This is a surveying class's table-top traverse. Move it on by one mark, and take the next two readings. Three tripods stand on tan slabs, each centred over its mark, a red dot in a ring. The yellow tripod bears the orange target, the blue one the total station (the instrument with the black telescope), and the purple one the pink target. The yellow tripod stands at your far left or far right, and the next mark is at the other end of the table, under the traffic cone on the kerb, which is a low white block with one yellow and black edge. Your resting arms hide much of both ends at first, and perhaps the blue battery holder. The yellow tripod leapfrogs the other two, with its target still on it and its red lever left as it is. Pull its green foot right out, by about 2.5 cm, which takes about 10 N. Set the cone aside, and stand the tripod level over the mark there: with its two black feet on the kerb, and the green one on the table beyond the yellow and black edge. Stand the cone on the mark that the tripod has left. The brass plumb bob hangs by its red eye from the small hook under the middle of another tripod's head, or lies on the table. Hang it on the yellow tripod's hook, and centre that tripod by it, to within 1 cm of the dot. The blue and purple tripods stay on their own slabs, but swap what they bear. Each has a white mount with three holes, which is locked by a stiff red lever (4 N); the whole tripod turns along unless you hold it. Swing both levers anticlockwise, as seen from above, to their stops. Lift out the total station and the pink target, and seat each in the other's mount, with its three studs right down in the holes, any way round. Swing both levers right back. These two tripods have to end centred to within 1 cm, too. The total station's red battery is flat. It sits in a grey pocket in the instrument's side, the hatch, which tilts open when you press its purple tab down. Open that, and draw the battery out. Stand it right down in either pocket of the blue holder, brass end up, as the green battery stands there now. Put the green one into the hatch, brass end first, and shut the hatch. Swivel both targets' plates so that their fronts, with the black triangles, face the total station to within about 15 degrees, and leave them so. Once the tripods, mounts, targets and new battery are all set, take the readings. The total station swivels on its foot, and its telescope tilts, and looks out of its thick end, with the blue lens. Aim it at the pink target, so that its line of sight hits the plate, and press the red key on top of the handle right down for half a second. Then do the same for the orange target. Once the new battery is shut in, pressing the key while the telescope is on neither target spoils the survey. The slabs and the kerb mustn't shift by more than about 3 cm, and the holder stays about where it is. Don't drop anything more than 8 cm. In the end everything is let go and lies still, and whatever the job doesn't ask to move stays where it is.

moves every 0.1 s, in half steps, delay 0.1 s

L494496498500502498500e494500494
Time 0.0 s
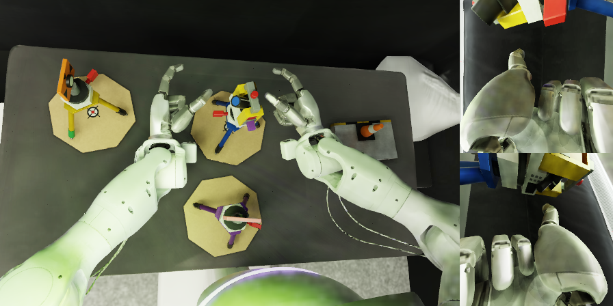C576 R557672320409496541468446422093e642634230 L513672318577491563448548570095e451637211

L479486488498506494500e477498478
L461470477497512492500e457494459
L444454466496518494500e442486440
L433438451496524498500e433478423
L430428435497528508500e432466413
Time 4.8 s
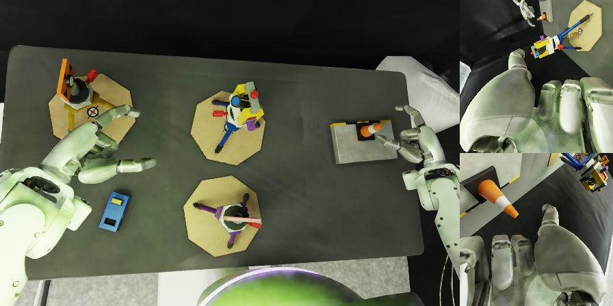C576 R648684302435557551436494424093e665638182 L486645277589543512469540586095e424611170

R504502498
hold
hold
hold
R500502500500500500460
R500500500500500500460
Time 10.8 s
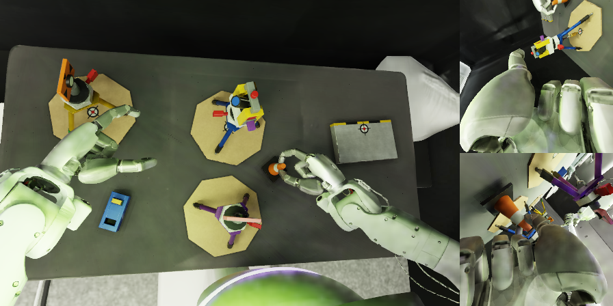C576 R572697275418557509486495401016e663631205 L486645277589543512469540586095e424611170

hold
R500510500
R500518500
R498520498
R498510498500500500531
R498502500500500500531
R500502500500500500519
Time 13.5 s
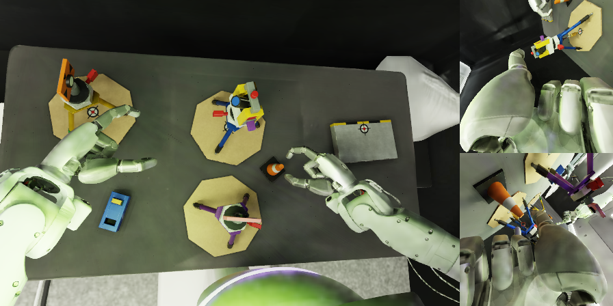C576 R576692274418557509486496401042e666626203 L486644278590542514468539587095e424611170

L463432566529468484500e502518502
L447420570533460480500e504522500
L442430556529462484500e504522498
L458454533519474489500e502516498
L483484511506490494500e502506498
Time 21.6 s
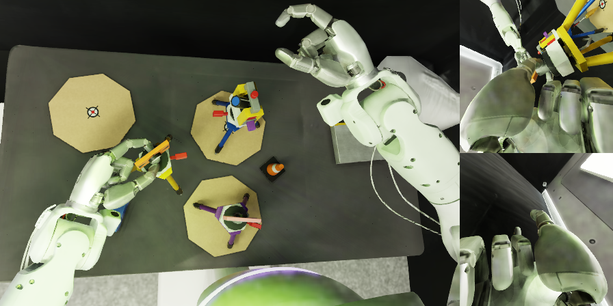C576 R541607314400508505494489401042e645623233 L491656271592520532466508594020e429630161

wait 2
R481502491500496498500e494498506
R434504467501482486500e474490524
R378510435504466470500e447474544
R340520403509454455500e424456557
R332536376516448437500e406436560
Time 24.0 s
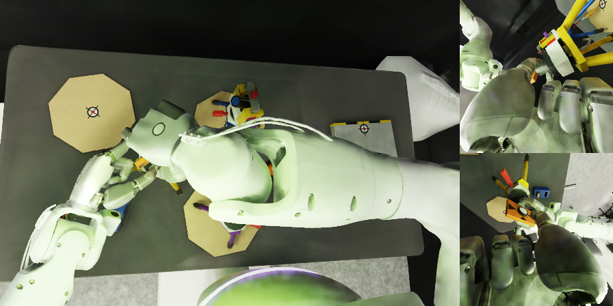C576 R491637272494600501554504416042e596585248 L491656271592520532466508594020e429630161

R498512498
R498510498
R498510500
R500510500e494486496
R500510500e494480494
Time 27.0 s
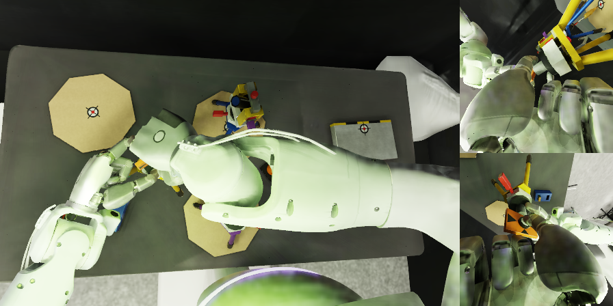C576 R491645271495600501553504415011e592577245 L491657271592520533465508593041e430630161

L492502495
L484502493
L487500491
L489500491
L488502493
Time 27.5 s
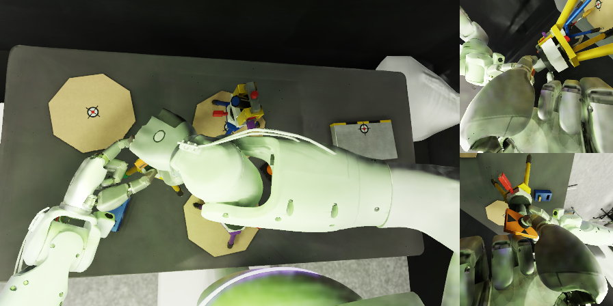C576 R491645271495600501553504415011e592577245 L488657270592520533465507593042e429628160

L488502493
L490500493
L492500493
L492500493
L492502495e503504492
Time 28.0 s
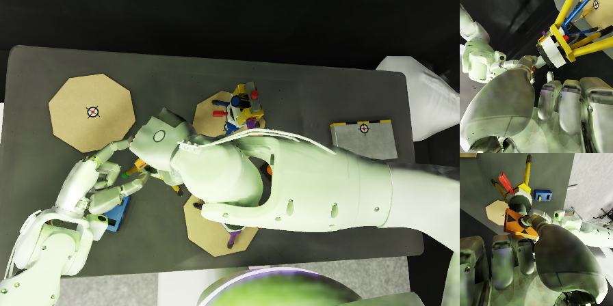C576 R491645271495600501553504415011e592577245 L485657269592520533465507593042e428625160

L494502496e505510490
L494502496
L494500496
L498500496
L498502496
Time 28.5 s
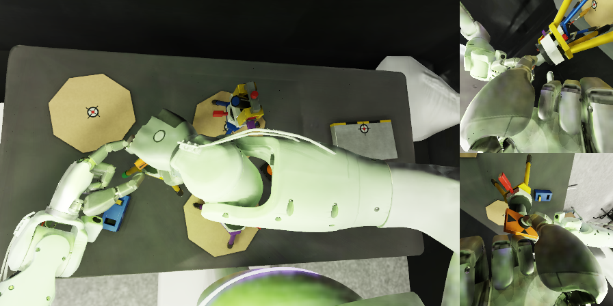C576 R491645271495600501553504415011e592577245 L483657269592520533465507593042e428625158

L496500496
L496500496e505510490
L496500496e507514488
L494502496
L496502496
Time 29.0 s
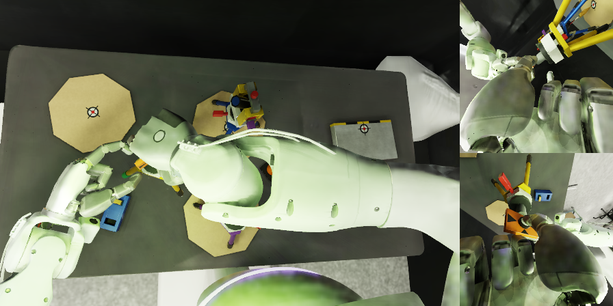C576 R491645271495600501553504415011e592577245 L481657268592520533465507593042e428625157

L496502496
L496500496
L498500496e507514490
Le507516490
hold
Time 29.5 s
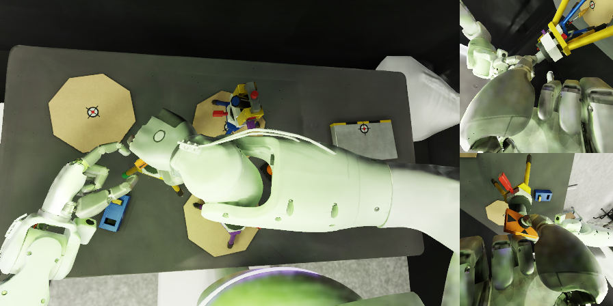C576 R491645271495600501553504415011e592577245 L480657268592520533465507593042e429626156

hold
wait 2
L496512500500502504500e502504500
L480542501499504518500e506516502
L462578501496506532500e512530503
L452606501491508539500e515538509
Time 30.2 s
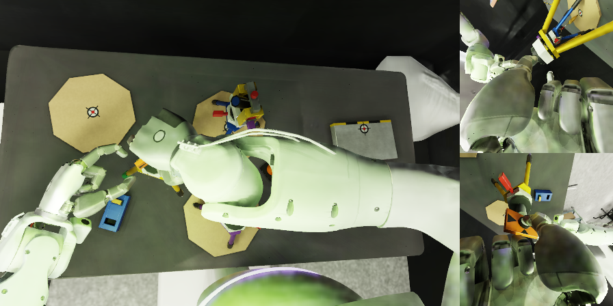C576 R491645271495600501553504415011e592577245 L476664267591530530467505594042e430629156

L450612499487508539500e515538513
L458598495488508533500e515532513
L474564496490504521500e509520509
L492522499495500508500e504508502
hold
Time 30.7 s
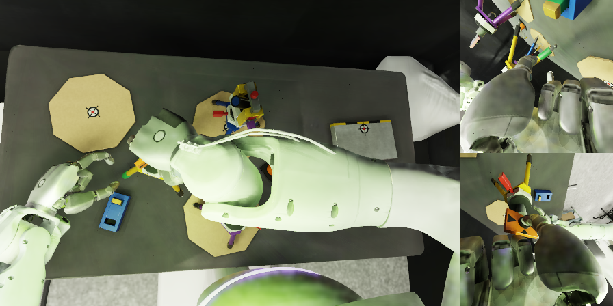C576 R491645271495600501553504415011e592577245 L466687267580557521471505596042e433636158

hold
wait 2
L510508499
L518514499
L522514502
L522514502500498498500
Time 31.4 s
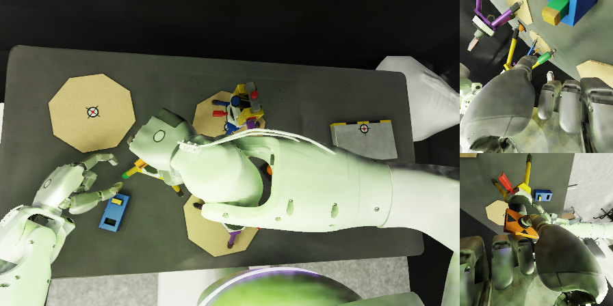C576 R491645271495600501553504415011e592577245 L469690266579557520471506596042e434638158

L522516502
L522516502498498500500
L512508501498498500463
L502500502500500500463
L500498502500500500491
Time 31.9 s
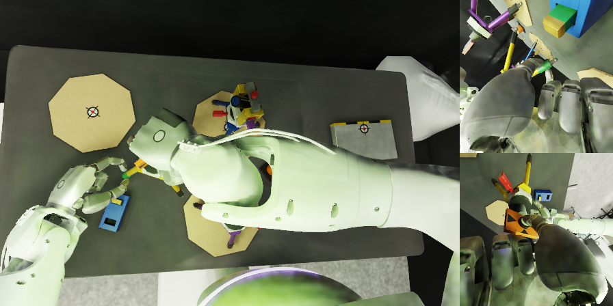C576 R491645271495600501553504415011e592577245 L473693266579557521470507595015e436641158

hold
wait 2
L496510500
L490520497
L488526497
L486528497
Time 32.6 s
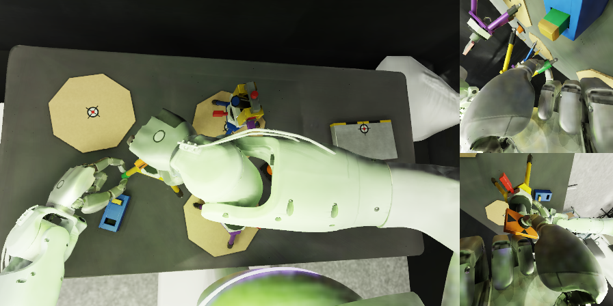C576 R491645271495600501553504415011e592577245 L473695266580556521470507595013e437642159

L486528497
L488526497
L492518497
L498506500
L500500500
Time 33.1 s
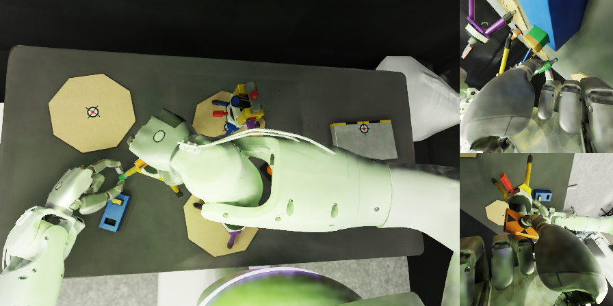C576 R491645271495600501553504415011e592577245 L471699266580556521470506595013e438644160

L500502496500494502490
L501502492500490502490
L500502494498494502533
L498502498498500500533
L498502498500500500522
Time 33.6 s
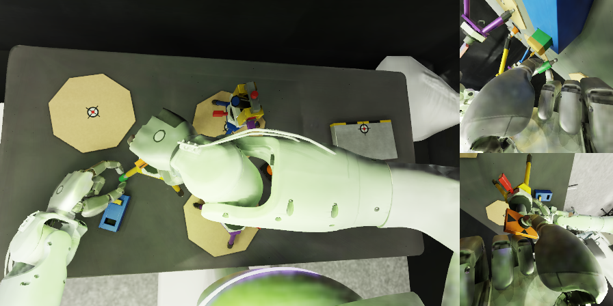C576 R491645271495600502553504415011e592577245 L471699265578557524466507594028e438643158

hold
hold
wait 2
L492494497
L482488495
L478484492
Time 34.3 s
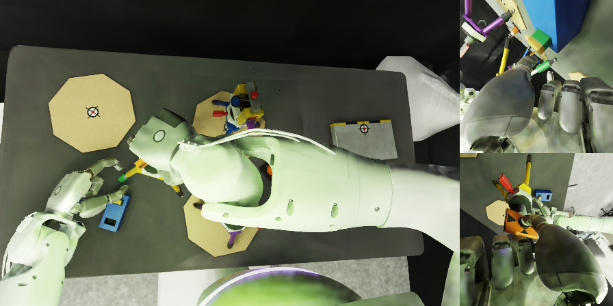C576 R491645271495600502553504415011e592577245 L469699265578557525466507594040e437642157

L478484492
L480486493
L480486493
L488492495
hold
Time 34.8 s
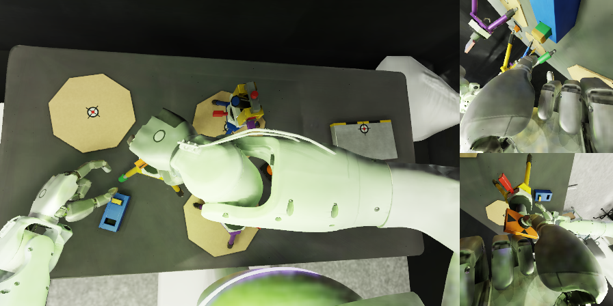C576 R491645271495600502553504415011e593577245 L464695263578557525466507594040e435638156

hold
hold
R511486517502502500491e506490496
R540448555506506496491e523464488
R580398596511514493491e542432473
R608350614513520493491e557412456
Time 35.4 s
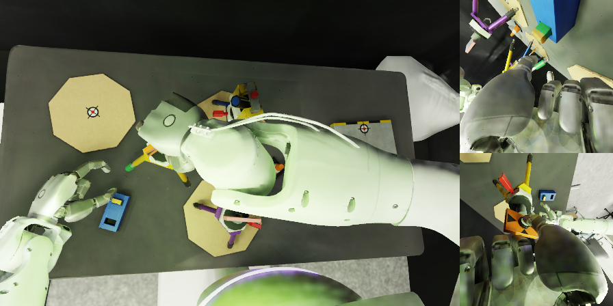C576 R498637280497600505550506414011e596572242 L464695263578557524466507594040e434638156

R625312605514522497491e566408438
R631296575512522505491e569414429
R621306543509520509491e565428426
R597342517507514511491e550450437
R558404502503508508491e531472460
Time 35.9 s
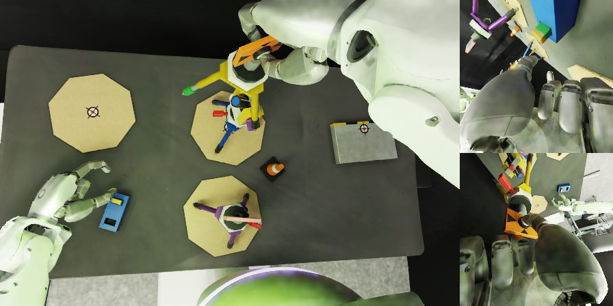C576 R530588300497599515533516407011e612551227 L464695263578557524466507594040e434638156

R522466500e511490485
R504496498
hold
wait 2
R506506504498502500491e500500500
R521524519498510502491e504502500
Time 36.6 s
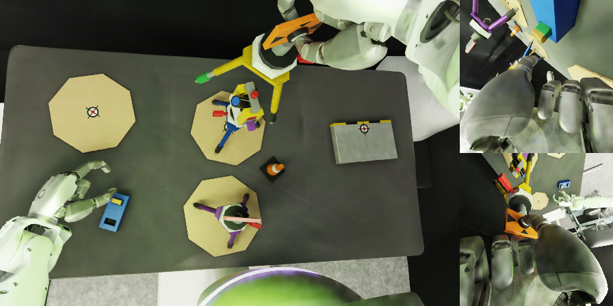C576 R535580300495599516530517406011e616548222 L464695263578557524466507594040e434638156

R543548539498520504491e510502501
R570568555496530506491e514504501
R598586563494538506491e518504499
R624600565493548508491e522506500
R650610559493556508491e524506498
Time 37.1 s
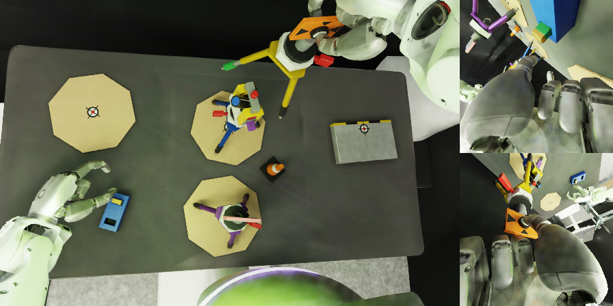C576 R554598314494599513503514401011e619549222 L464695263578557524466507594040e434638156

R675618544493562508491e526506498
R693618525494568506491e526508498
R704616504492572501491e526508498
R706608480494572500491e524508496
R695596458494568500491e524506494
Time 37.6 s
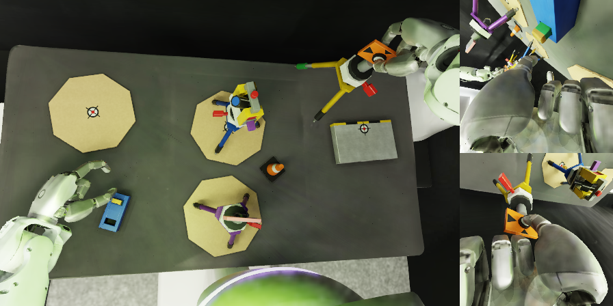C576 R605630321497599510442507419011e626551222 L464695263578557524466507594040e434638156

R674580444496562498491e523506494
R644564442496552496491e516506495
R604544449496538496491e512504497
R558524468498522496491e506502498
R521508489500508498491e502500500
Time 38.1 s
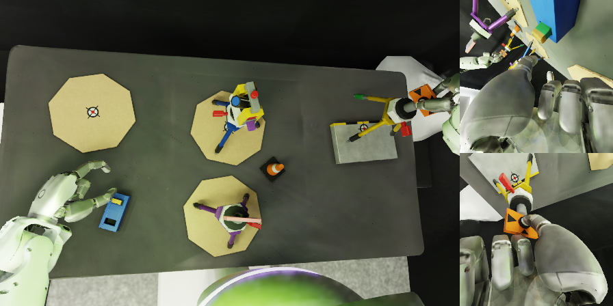C576 R645648307504600506411507456011e631552221 L464695263578557524466507594040e434638156

hold
hold
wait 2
R500504500
R498510498
R498510498e467494514
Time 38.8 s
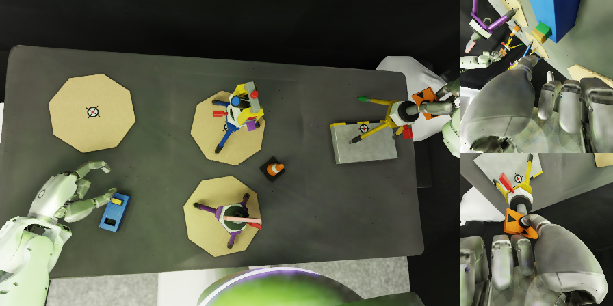C576 R646649306504600506410507456011e630552221 L464695263578557524466507594040e434638156

R498510500e457492515
R498506502
R500508500
R500506500e465496512
R500504500e455494515
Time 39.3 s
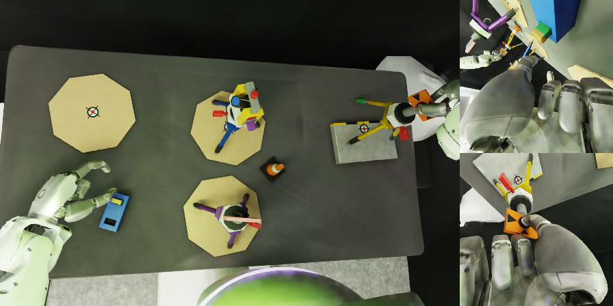C576 R645652306504600506410506457011e624552224 L464695263578557524466507594040e434638156

R498504502
R500506500
R500506500e471500510
R500506500e463500513
R498506502
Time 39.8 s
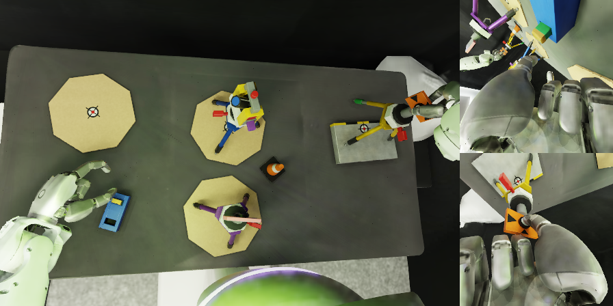C576 R645653306504600507410507456011e617551226 L464695263578557524466507594040e434638156

R498506500
R500506500
R500506500e477504508
R500504502e473502508
hold
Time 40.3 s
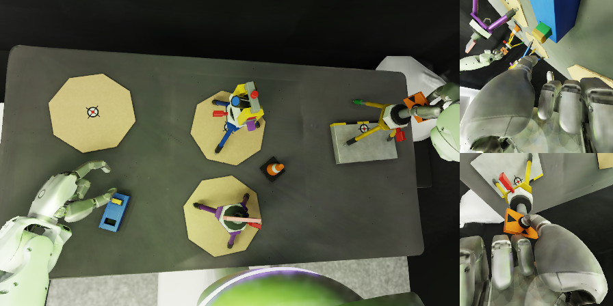C576 R645655306504600507410507456011e614552228 L464695263578557524466507594040e434638156

hold
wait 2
R500500498500500500515
R502500496500500500515
R502500498500500500524
R500498500500500500517
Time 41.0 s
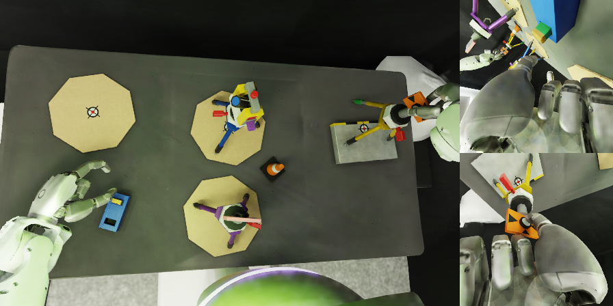C576 R645655306505600507410507456024e612552228 L464695263578557524466507594040e434638156

R500498500500500500507
hold
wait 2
R500488500
R500476498
R500478498
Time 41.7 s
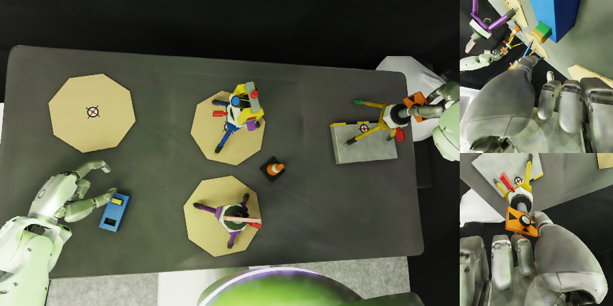C576 R645652306504600507410507456035e612551227 L464695263578557524466507594041e434638156

R498478500
R498476500e483490491
R500480498e482492493
R500490500
hold
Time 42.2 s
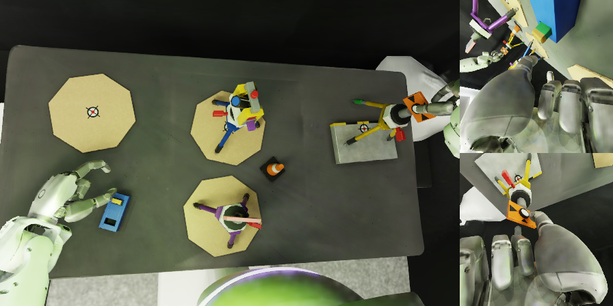C576 R645647306505600507410507456035e610549225 L464695263578557524466507594041e434638156

hold
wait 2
L506498502e500500502
L521492510502504498500e501506508
L543484521504506496500e503512518
L566476531504510494500e506516526
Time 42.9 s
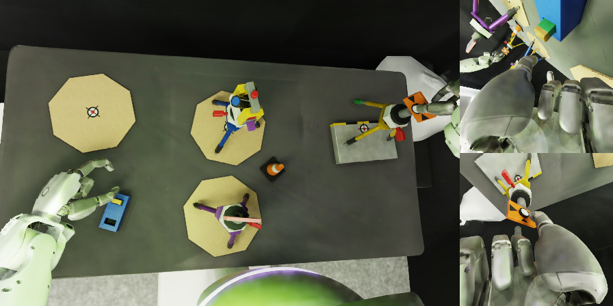C576 R645647306505600507410507456035e610548225 L467693264579556523468506594041e435639157

L584466538506512494500e508518535
L599456541508516495500e507518541
L611446540508518495500e508518551
L624436537510522497500e510516557
L630428529512524499500e512512563
